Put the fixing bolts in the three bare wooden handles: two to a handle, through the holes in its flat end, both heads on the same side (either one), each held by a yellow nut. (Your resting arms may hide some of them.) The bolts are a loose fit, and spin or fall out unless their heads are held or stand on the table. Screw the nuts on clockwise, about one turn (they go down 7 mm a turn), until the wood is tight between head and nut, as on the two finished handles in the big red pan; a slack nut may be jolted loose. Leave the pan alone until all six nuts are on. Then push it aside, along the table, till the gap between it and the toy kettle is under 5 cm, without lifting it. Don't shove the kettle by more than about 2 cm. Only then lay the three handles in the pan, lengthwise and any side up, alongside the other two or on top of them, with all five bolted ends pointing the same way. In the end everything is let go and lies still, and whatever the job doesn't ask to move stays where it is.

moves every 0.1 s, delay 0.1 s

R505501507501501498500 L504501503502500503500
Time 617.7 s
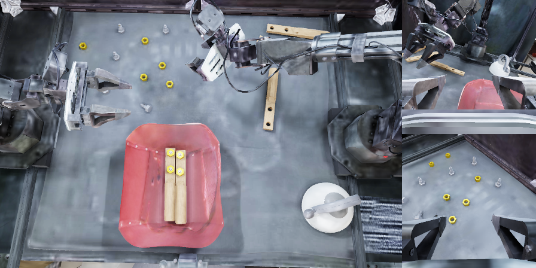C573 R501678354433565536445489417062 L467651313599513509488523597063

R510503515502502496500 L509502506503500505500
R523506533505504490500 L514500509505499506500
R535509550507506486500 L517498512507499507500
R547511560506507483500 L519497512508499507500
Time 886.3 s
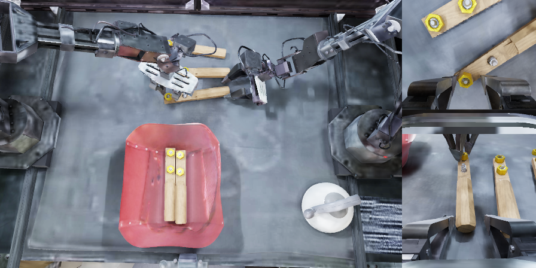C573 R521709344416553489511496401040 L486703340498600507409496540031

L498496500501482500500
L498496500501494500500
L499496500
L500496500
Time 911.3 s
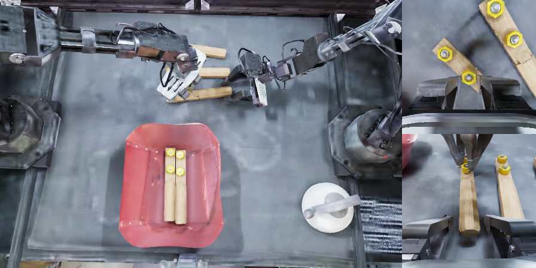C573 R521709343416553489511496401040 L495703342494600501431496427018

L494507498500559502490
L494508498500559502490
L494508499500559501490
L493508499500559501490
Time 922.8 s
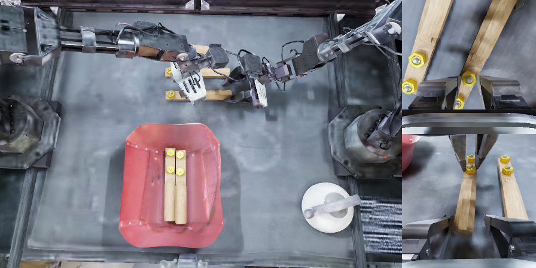C573 R521709342416553488511496401040 L498703339507599508465495594018

L496510492499517502490
L496510493499508503490
L495509493499504503490
L495510492499503503490
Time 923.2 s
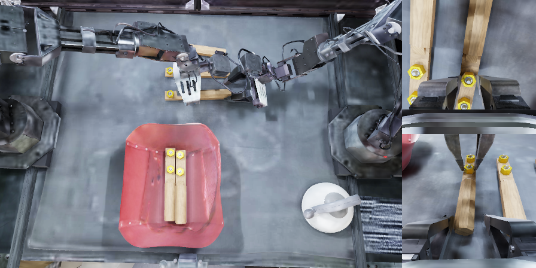C573 R521709342416553488511496401040 L498703339508599507483495598017

L496509493499502502490
L496510492499502502490
L496509493499502503490
L497509492499502502490
L496509493499502503490
L496509493499502503490
L496509492499502502490
L496509493499502503490
L496509493499502503490
L496509492499502502490
L496508492499513503490
L496507492499525503490
L496507492499532503490
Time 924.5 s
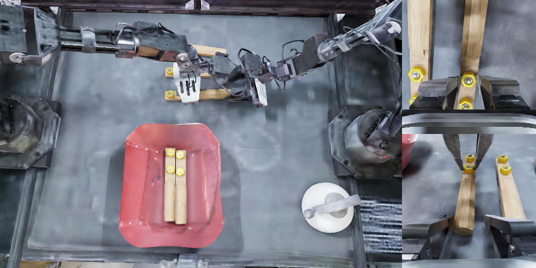C573 R521709343416553488511496401040 L497703339509599506492494600017

L496508492499533503490
L497507493499521502490
L496507492498509502490
L497507493498502502490
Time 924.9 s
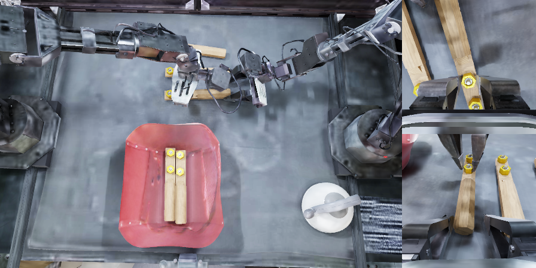C573 R521709343416553489511496401040 L497704338510599504524493597017

L497507493
L497507493
L497507493
L497507494
L497507494
L497507494
L497507494
L497507494
L497507494
L497507494
L497507494
L497504496
L497502497499499502490
L497500499499498502490
L497499501499497502490
L498498501499497501490
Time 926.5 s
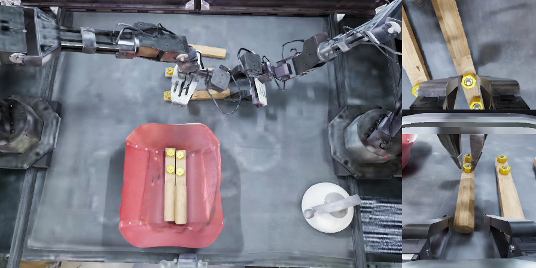C573 R521709343416553489511496401040 L496704337509600503524495597017

L500499502
L501499503500498500516
L501499503500498500516
L502499503500499500513
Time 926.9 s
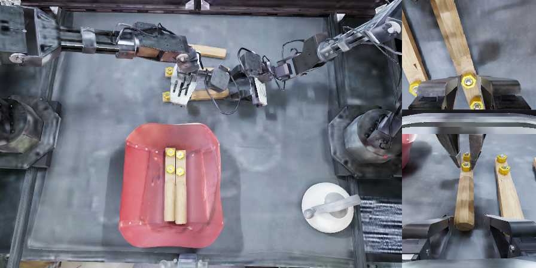C573 R521709343416553489510496401040 L495704337507600503524496597024

R500499498 L503498504
R500500498 L503498504
R500500498 L503497504
R500500498 L501499504
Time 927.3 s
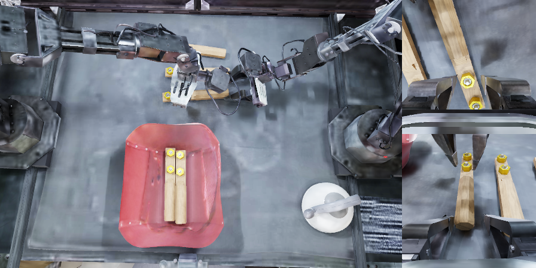C573 R521709343416553489510496401040 L495704336507600503524496597031

L500499503
L500499502
L500500502500490500500
L500500502500482500500
L499500502500467500500
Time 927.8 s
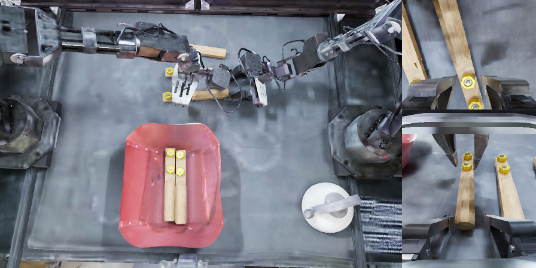C573 R521709343416553489510496401040 L496703337507600503516496599031

L499500502500455500500
L499500502501449500500
L499500502501448500500
L499500502500448500500
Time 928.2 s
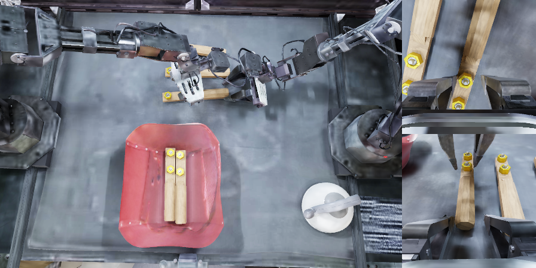C573 R521709343416553489511496401040 L497703338504600506459496591031

L498500501500448500500
L497500502500448501500
L497500501501449501500
L497501501501460501500
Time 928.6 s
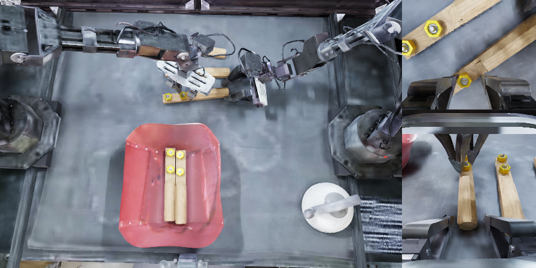C573 R521709343416553489511496401040 L497703341499600507411496544031

L497501500501471501500
L497501499500485501500
L497501499500495501500
L497501499
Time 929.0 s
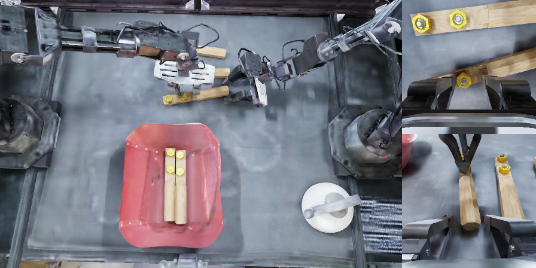C573 R521709343416553489511496401040 L497703342497600506401496512031

L497501499
L497501499
L497501499
L497501499
L498500499
L498500499
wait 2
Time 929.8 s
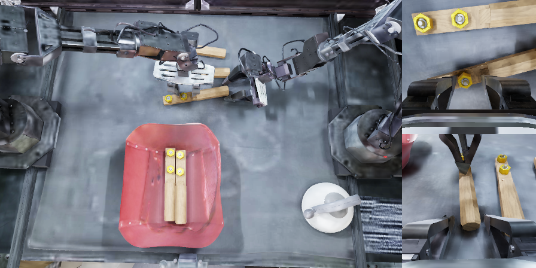C573 R521709343416553489511496401040 L496704342496600506401495512031

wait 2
L499499498500508500500
L499499498500516499500
L498499497500525499500
L499498496500530499500
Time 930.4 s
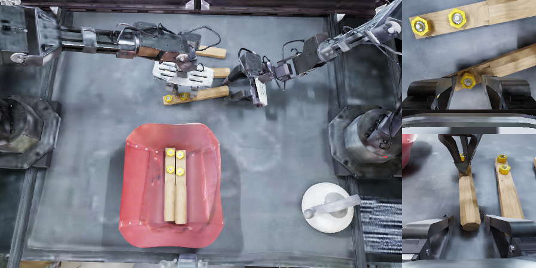C573 R521709343416553489511496401040 L495704341496600507403495524031

L500497495500532499500
L501496495500533499500
L500497496500529499500
L500497496500524498500
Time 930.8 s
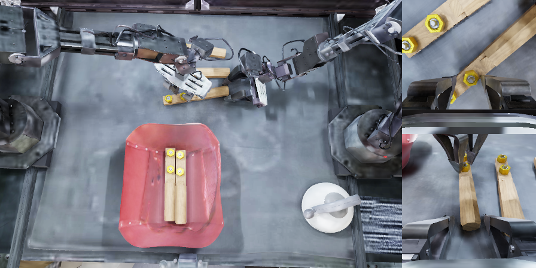C573 R521709343416553489511496401040 L495705339499600508420494560031

L502496497500514498500
L503495498500506498500
L503496499500502498469
L503496499500501498469
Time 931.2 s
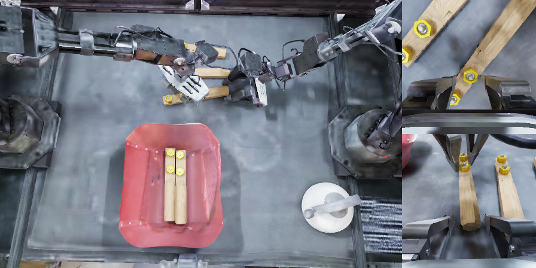C573 R521709343416553489511496401040 L494705338500600508430495572025

L503496499500501499482
L502496500500501499483
L502496499500501499483
L502497499
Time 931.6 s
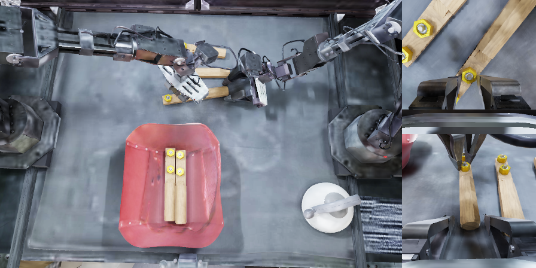C573 R521709343416553489511496401040 L494705338500600508431495572018

L502497499
L502498500
L501499501
L501499501
L501501501500506499490
L501504501500512499490
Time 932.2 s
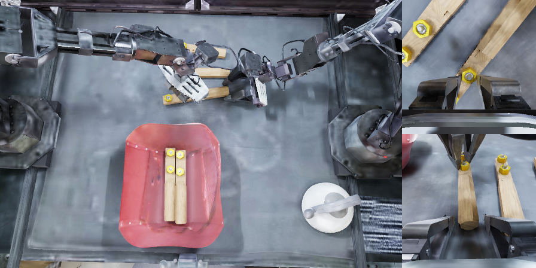C573 R521709343416553489511496401040 L495704338501600507432495573018

L499506500500519500490
L497507499500523501490
L497506496499526501490
R501500503 L498506494499527501490
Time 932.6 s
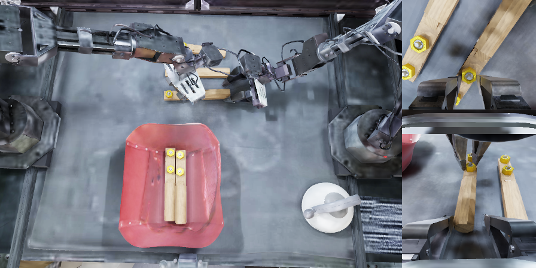C573 R521709342416553488512496401040 L495704339504600508450495587018

R501500503 L497506493499524501490
R500499503 L498506492499521502490
R501500503 L498505491499513502490
R501500503 L497505491499507502490
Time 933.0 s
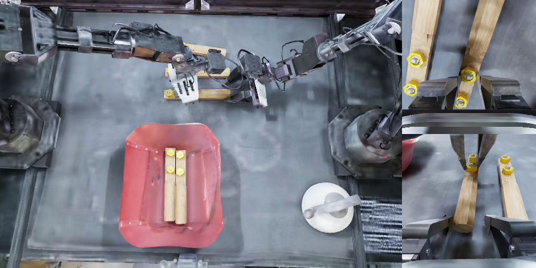C573 R521709342416553488512496401040 L495704339507600507474495596018

R501500503 L498505491499504501490
R501500502 L498505491499503501490
L498505491498502502490
L498505491498502502490
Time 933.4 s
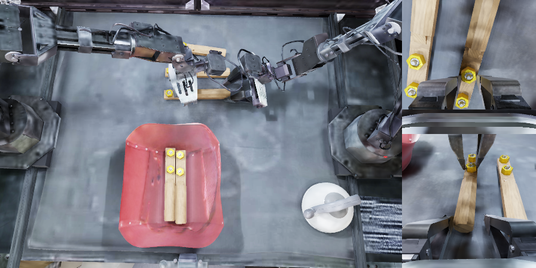C573 R521709342416553488511496401040 L495704339507600507477495597018

L498505492
L498505493
L499505493
L499504495
